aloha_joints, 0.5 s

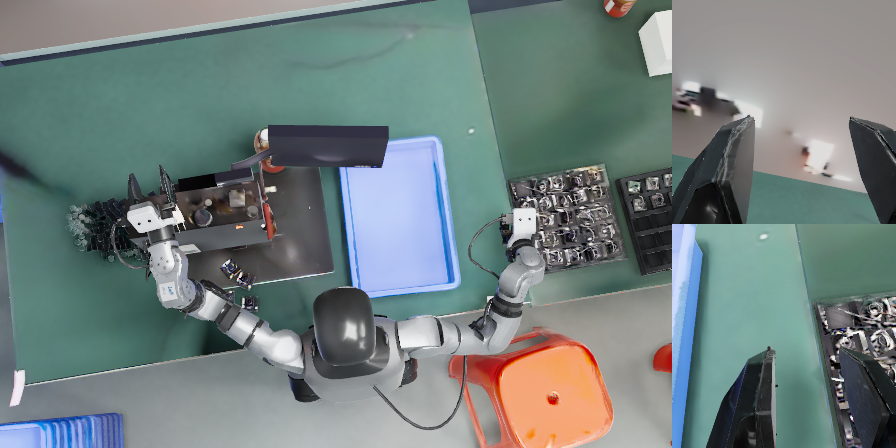R joints 2 -52 -52 -11 20 72 47, 240 -408 149, 76 -6 -64, -8 -100 0, 35. L joints -98 69 15 17 -47 81 6, 359 338 494, 99 12 10, 10 -98 18, 52. Camera -73 42 2013, 19 -3 -98, -14 -99 0
[-1.703, 1.209, 0.258, 0.303, -0.823, 1.409, 0.101, 0.65, 0.028, -0.900, -0.899, -0.197, 0.345, 1.251, 0.816, 0.44]

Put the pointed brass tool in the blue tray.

[-2.401, 1.374, -0.895, 0.796, -0.479, 1.508, -0.682, 0.61, 0.030, -0.904, -0.900, -0.190, 0.354, 1.248, 0.810, 0.45]
